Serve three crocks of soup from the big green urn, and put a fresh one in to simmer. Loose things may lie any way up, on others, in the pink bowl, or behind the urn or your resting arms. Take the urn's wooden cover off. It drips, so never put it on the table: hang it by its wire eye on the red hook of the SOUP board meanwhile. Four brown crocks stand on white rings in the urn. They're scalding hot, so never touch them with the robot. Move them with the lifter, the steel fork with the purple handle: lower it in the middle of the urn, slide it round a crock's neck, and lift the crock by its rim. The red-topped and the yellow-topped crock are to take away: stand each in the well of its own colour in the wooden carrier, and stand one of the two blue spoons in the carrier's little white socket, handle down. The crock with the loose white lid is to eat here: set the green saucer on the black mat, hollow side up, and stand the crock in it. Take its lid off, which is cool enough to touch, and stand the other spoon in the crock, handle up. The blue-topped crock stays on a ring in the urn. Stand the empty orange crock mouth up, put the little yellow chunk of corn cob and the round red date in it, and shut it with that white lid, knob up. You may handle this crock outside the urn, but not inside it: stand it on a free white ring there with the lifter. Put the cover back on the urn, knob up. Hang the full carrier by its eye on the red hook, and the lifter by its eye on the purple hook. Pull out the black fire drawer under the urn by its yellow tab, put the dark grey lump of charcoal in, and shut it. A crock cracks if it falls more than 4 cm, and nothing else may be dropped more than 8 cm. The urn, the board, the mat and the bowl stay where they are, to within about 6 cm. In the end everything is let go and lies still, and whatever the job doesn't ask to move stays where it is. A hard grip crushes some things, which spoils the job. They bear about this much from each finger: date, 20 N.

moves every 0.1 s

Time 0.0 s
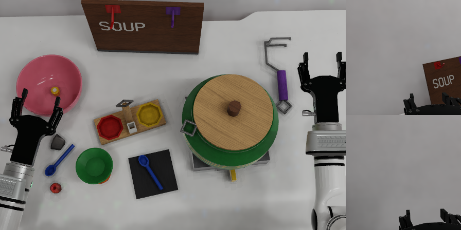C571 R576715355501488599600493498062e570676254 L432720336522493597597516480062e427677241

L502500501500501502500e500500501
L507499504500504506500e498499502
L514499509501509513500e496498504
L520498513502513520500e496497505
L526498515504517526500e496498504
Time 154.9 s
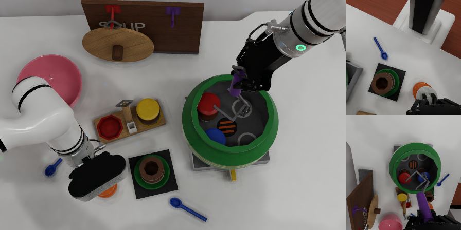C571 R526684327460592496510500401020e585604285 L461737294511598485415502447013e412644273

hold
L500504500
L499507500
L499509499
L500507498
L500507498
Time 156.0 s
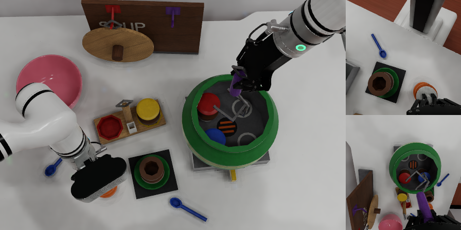C571 R526684327460592496510500401020e585604285 L461743294512598486415502447013e413647272

L500507499
L500505499
L499503498
L500500500
hold
hold
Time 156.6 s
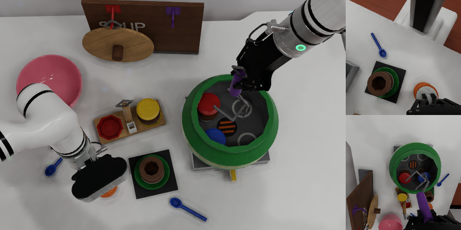C571 R526684327460592496510500401020e585604285 L461743294512598485415502447013e413647272

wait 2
L500497499
L500493498
L500488499
L499485500
L499487501
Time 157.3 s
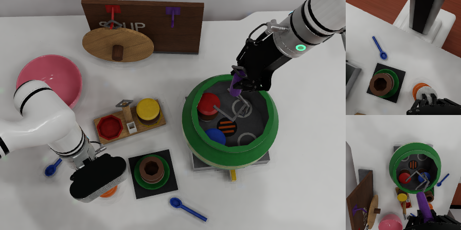C571 R526684327460592496510500401020e585604285 L461739293512598485415502447013e412645273

L500491501
L500495501
L500498501
hold
hold
L499502500499500499490
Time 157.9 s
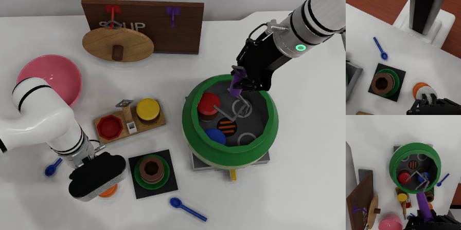C571 R526684327460592496510500401020e585604285 L461737294512598485415502448013e412644273

L499504500498500497490
L500506501498500497490
L501506500497500497490
L501507500498500497490
L501507500
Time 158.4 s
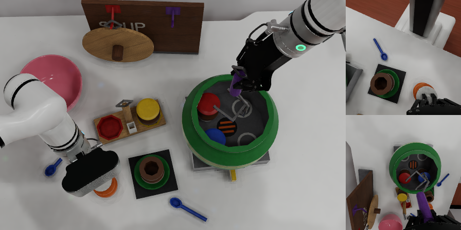C571 R526684327460592496510500401020e585604285 L461740294516597482414505448013e412646272

L501508499499500499490
L500508499
L500509498499500499490
L500506498
L499506498
